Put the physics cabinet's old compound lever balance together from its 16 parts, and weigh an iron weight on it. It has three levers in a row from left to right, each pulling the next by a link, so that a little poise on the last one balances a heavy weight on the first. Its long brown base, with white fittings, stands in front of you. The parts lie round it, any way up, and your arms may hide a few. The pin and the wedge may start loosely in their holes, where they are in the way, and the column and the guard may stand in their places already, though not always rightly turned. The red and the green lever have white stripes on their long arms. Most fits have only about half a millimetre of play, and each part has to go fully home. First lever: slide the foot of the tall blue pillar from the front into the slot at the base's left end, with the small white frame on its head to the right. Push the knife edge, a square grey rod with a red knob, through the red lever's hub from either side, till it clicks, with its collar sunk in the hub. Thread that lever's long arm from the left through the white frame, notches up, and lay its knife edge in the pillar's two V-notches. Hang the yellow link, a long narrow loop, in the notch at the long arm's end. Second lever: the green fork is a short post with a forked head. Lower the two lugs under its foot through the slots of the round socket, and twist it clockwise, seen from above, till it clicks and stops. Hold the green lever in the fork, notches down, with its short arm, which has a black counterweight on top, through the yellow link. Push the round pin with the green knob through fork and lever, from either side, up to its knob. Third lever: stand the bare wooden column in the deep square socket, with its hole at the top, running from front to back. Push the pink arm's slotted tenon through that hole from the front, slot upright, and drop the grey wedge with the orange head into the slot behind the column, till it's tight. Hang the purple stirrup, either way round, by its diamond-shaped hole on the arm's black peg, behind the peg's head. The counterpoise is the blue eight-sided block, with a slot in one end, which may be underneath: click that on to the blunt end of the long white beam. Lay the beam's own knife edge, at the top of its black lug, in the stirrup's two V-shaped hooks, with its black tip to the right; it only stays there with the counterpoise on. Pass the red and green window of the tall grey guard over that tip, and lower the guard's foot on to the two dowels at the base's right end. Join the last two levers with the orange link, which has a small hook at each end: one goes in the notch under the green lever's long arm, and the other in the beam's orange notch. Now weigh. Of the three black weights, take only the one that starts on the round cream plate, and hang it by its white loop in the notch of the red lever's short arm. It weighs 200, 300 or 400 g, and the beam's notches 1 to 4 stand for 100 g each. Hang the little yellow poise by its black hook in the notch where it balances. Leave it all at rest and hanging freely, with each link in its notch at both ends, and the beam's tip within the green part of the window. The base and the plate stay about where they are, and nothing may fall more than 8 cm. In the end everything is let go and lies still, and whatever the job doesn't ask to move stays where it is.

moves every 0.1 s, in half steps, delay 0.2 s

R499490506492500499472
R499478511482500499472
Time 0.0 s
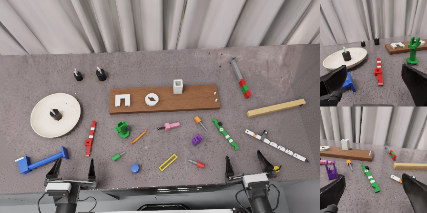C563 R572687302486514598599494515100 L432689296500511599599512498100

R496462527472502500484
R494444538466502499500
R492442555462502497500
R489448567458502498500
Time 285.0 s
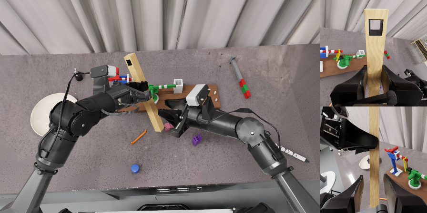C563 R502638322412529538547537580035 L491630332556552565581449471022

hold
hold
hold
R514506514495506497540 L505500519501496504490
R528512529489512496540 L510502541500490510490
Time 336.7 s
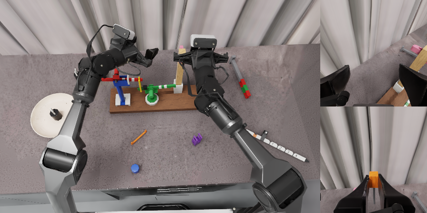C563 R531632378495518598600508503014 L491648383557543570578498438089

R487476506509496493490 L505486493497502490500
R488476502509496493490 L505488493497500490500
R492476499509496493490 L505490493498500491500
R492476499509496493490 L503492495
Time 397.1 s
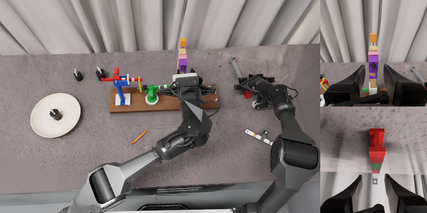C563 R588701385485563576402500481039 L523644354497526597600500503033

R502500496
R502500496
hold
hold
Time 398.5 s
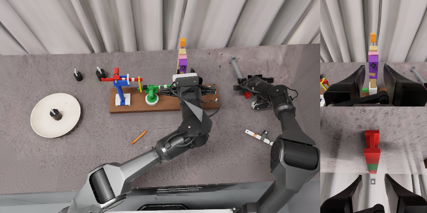C563 R588701385484563576402499479039 L523644354497526597600500503033

R491516525
R495514522
R496514524
R497514522
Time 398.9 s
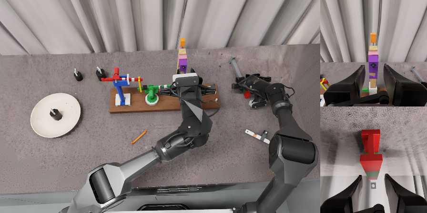C563 R587704388483563575402497480039 L523644354497526597600500503033

R496514524
R495512522
R496510521
R497506515
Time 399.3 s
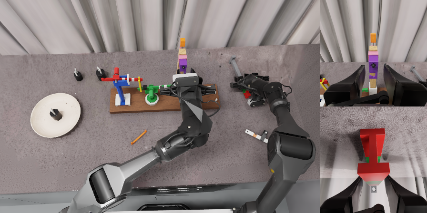C563 R586706391483564575402497480039 L523644354497526597600500503033

R499502511
R499498508
R499498508
R498498507
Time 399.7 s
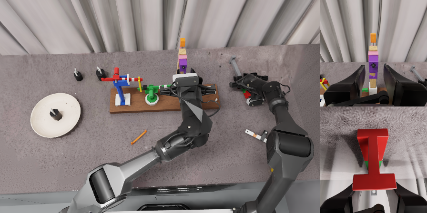C563 R586708392483564575402497480039 L523644354497526597600500503033

R498500507
R498500504
hold
hold
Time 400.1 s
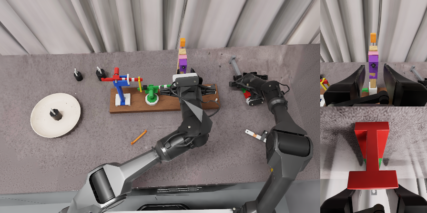C563 R586707393484564575402498480039 L523644354497526597600500503033

hold
R500500500500500500462
R500500500500500500462
R500500500500500500476
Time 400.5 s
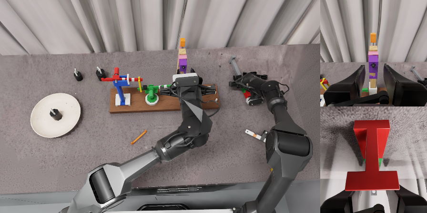C563 R586707393484564576402498480031 L523644354497526597600500503033

R500500500500500500487
R500500500500500500487
R500500500500500500487
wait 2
R502484499503500500490
R502470499507500499490
R502456499512500498490
R502444499514500499490
R503454498511502501490
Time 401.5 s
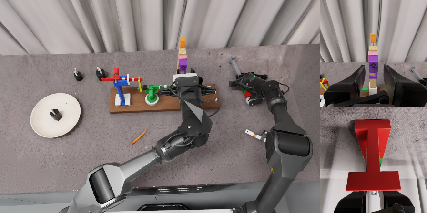C563 R586707393484563576402499480014 L523644354497526597600500503033

R503470498508502501490
R505484496
R505490496
R505490496
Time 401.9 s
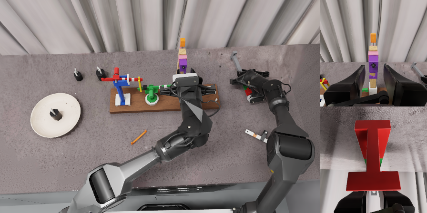C563 R586701393484559579402500480014 L523644354497526597600500503033

R505488496
R505490496
R504494499
R504498499
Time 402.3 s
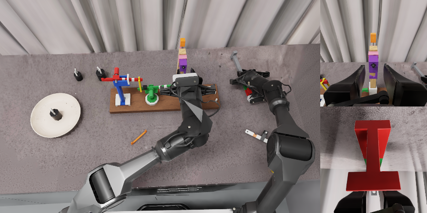C563 R586701393484558580402500480014 L523644354497526597600500503033

hold
hold
hold
hold
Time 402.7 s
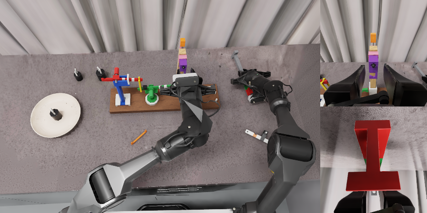C563 R586700393484558580402500481014 L523644354497526597600500503033

R490492497501494494490 L497506505493504501540
R483486495501488489490 L493510508486508501540
R474474490503480478490 L492518512476516499540
R463468486504472469490 L493524513469522496523
R456462484506468462490 L502528509467526493511
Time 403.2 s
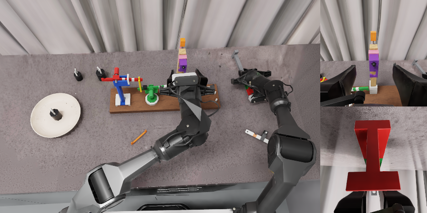C563 R586699393485558580402503479014 L522645354498530595600501501073

R458462482506466459490 L510534503465530492500
R464464480506466459490 L520534497464532487500
R471466480506466457490 L528532490466536483500
R475468479506468457490 L532530485467536480500
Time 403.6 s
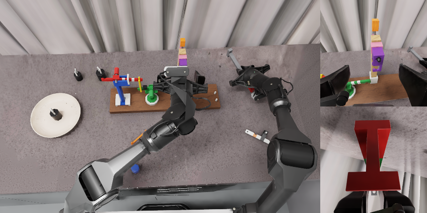C563 R582692390483557580409522465014 L520649355509547588600498492090

R479470481507468454490 L536524481469538476500
R484472480507470454490 L538524477470538472500
R489472480507472454490 L541524475472538471500
R495474481508472453490 L543520474474536467500
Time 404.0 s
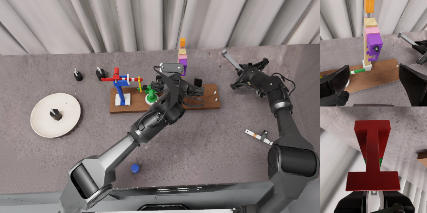C563 R579686387481558580423542452014 L521655352524562574597488478090

R498476481508472453490 L543514474473534463500
R502478483508474453490 L540510476475532459500
R506478485507474451490 L536508481475530456500
R510480487509476450490 L528506488477526452500
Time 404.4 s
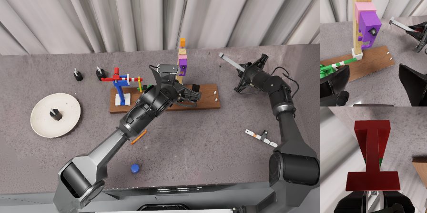C563 R579680383482558579443560444014 L522661348541570558591474466090

R512482486509476450490 L522504495476522447500
R513484487509476450490 L512500506482514448500
R517484489509476450490 L507494515486508450500
R518488491506476449490 L511482514492502458500
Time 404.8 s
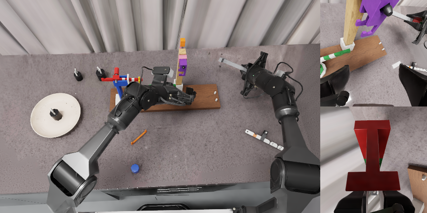C563 R580676379484558580467573440014 L521667346558570541581457460090

R521490491506476449490 L517472512497498467500
R524492491506476449490 L522466508498496471500
R525494493506478449490 L523464507497496474500
R520498499506486462490 L523468507496494475500
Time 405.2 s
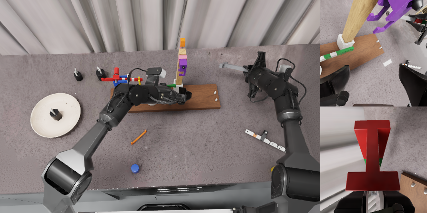C563 R582673376486559579494580440014 L519669347566566536575448458090

R518502501504484463490 L523468507496494475500
R518502501503482459490 L521472504495494478500
R518502501504478453490 L517478502494496482500
R517502499504476451490 L514484499494498487500
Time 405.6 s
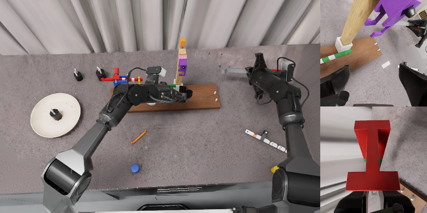C563 R584671374488560579516580442014 L520667348568563538573446459090

R514504499503474449490 L510490497495500491500
R513506500503474449490 L509494498498500494500
R511506504501484463490 L504496499
R509506508503492478490
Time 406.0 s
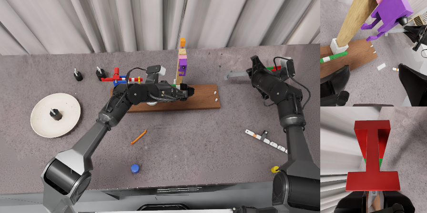C563 R585671372490562578542574447014 L522665348571559537570440461090

R507506512503498488490
R504506512504498492490
R504504515502498493490
R504504515504500492490
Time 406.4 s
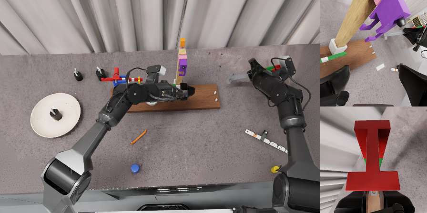C563 R586671371492563577552569449014 L522665348572559538570440461090

R504502515503500495490
R506502513
R505502509
R503500508
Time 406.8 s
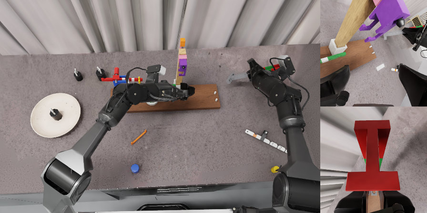C563 R586671372493562578554568451014 L522665348572559538570440461090

R502496503
R501496502
hold
R499500496500492487490
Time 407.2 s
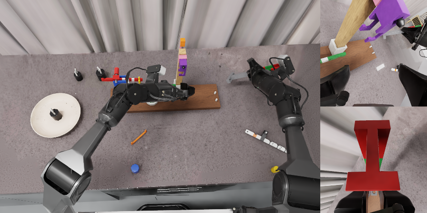C563 R586672373493562578554568451014 L522665348572559538570440461090

R498502494500484474490
R494504492498476466490
R488506489497472461490
R486510486496472460490
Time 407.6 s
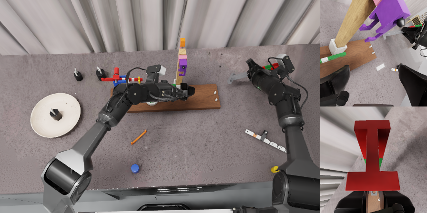C563 R586672373494562578561564454014 L522665348572559538570440461090

R483512485496470460490
R480512485495470461490
R478510485495470461490
R475510484495470461490
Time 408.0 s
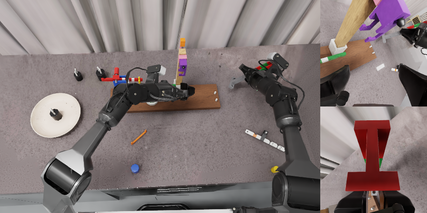C563 R585673372494565576580548465014 L522665348572559538570440461090

R474514483495468461490
R474516483494470464490
R474516483494472467490
R473514486495474471490
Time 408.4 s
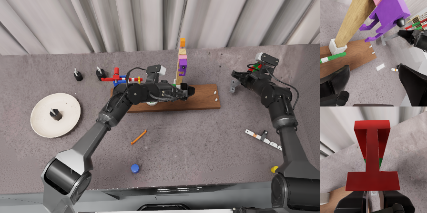C563 R581674372495567574593530480014 L522665348572559538570440461090

R473512486494476474490
R468512485494478477490
R463512486494480479490
R455512485495486484490
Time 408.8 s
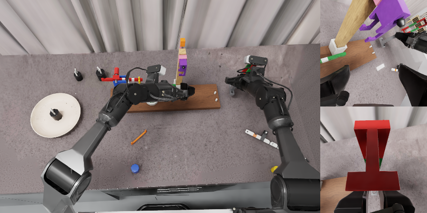C563 R577675371494568573599514494014 L522665348572559538570440461090

R450510486496490488490
R467510488495496494490
R476508489
R478506489
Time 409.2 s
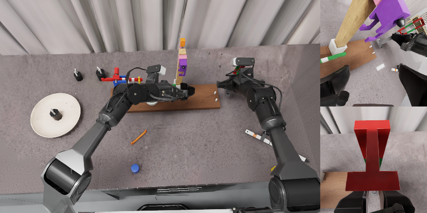C563 R569675371494569572600505504014 L522665348572559538570440461090

R478506489
R480506491
R484504492
R487504493
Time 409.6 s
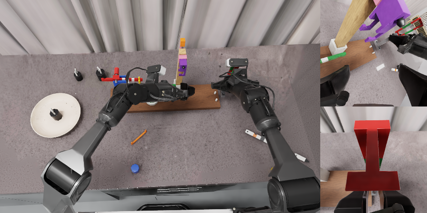C563 R565676370494570572600505504014 L522665348572559538570440461090

R486504496
R486506496
R493506495
R492508493
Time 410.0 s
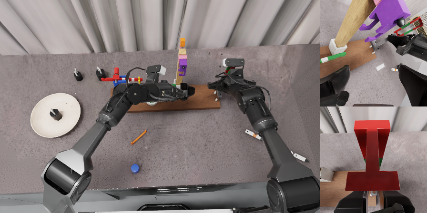C563 R562675370494569572600505504014 L522665348572559538570440461090

R491508495
R493508495
R499508496
R506508495
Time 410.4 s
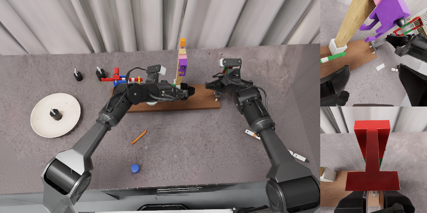C563 R559675370494569572600505504014 L522665348572559538570440461090

R506508495
R505508496
R503506498
hold
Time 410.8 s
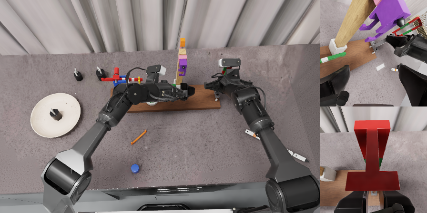C563 R559676369494570571600504504014 L522665348572559538570440461090

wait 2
R500506497
R502512496497498500490
R502518496
R502514496
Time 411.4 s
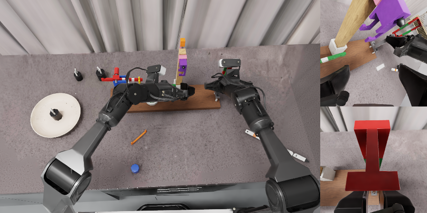C563 R560676369495571571600504503014 L522665348572559538570440461090

R502510499
hold
hold
hold
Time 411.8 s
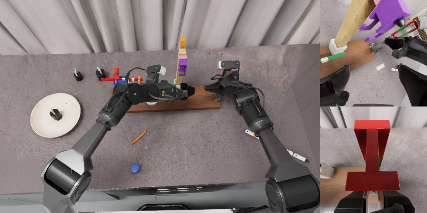C563 R560678368495572569600503504014 L522665348572559538570440461090

R501506502
R501510502
R501512502
R501514502
R501510502
R502506503
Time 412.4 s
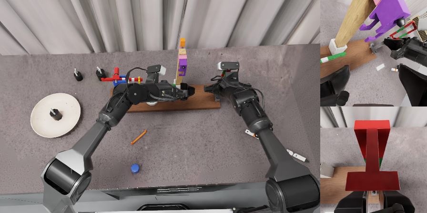C563 R560679368495572570600504504014 L522665348572559538570440461090

R501504502
hold
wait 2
R501506502498502501490
R501508502
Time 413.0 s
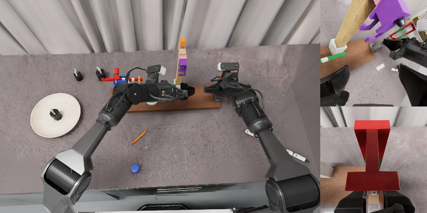C563 R560680368494571570600504504014 L522665348572559538570440461090

R501510502
R500510500
R502510499
R500510497497500500490
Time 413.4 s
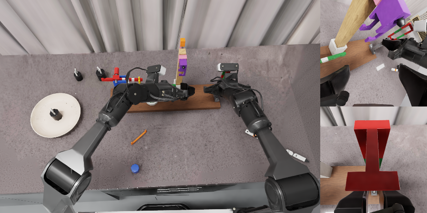C563 R560682368495572569600504504014 L522665348572559538570440461090

R500510497
R500512497
R500512497
R500512497
R500512497
R500512497
R500512497
R500510497
R500510497
R500510497
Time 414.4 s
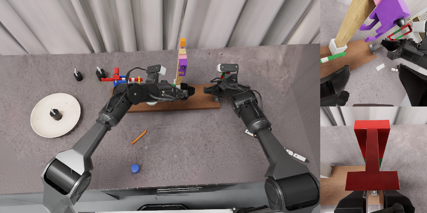C563 R560682368495572569600504503014 L522665348572559537570440461090

R500510497
R500508497
R500508497
R500510497
R500510497
R500508497
R500508497
R500508497
R500504497
R500500500
R500496500500500500490
R500492500
R500492500500500500514
R500492500500500500514
R500492500500500500512
R498482501
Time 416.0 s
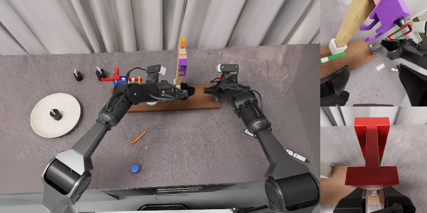C563 R560683368495572569600504504020 L522665348572559537570440461090

R500474503
R500474503506500501500
R500478503506500501500
R498482501
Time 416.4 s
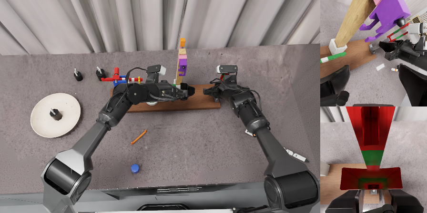C563 R560685368495573568600504503027 L522665348572559537570440461090

R498486501
R500490500
R500496500
hold
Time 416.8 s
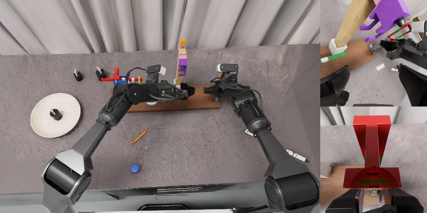C563 R560682368495572569600504503027 L522665348572559537570440461090

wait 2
R501496494
R498492488
R500482474
R500474464
R503472459
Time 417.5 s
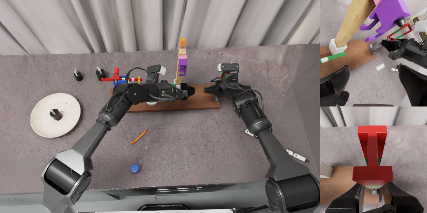C563 R560680368495571570600504503027 L522665348572559537570440461090

R504472456
R516488456
R529502456
R542516454494500499500
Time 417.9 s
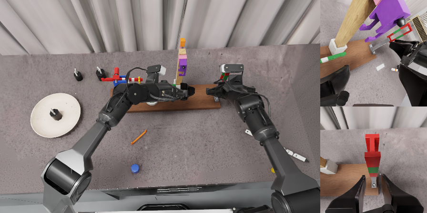C563 R560673362495570571600504503027 L522665348572559537570440461090

R552520453493500498500
R560530453490506500511
R565540453486512501511
R554542462485512504506
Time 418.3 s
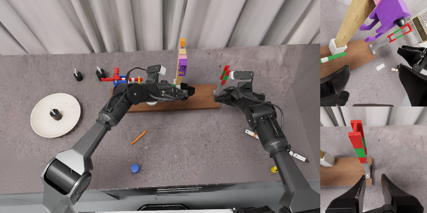C563 R567672354495571571600504503029 L522665348572559537570440461090

R555552464481518505500
R557560465477522506500
R556562468475524507500
R558564464473526508500
